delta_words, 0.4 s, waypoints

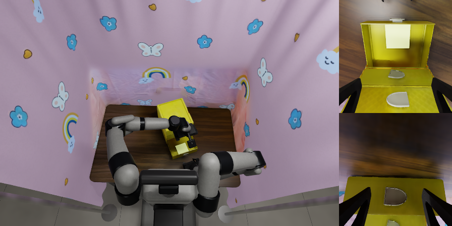R 133 1248 347, -24 74 63, -93 0 -35, 65. L 97 1069 455, 1 100 0, -94 1 -34, 88. Camera 1292, 0 86 50, 100 0 0

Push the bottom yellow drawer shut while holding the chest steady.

R near 3 tipaway 0 open 2 L left 20 up 40 away 60 ccw 1 open 2
